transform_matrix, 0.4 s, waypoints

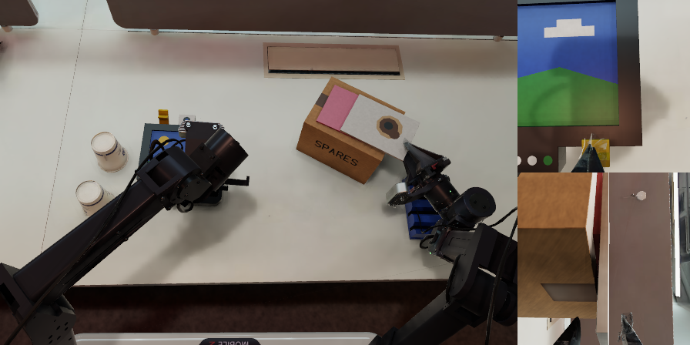R 430 -391 140, 87 49 0, 1 0 100, 27. L 343 48 192, 46 1 -89, -6 -100 -4, 0. Camera 8 -11 957, 41 -6 -91, -2 -100 6
right matrix: -0.489 0.006 0.872 0.430 0.872 -0.003 0.489 -0.391 0.006 1.000 -0.004 0.140; gripper: 0.027
left matrix: 0.886 -0.062 0.459 0.343 -0.075 -0.997 0.010 0.048 0.457 -0.043 -0.888 0.192; gripper: 0.000

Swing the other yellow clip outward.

right matrix: -0.493 -0.006 0.870 0.435 0.870 0.003 0.494 -0.386 -0.006 1.000 0.004 0.142; gripper: 0.024
left matrix: 0.893 -0.115 0.435 0.315 -0.127 -0.992 -0.001 0.049 0.431 -0.054 -0.901 0.188
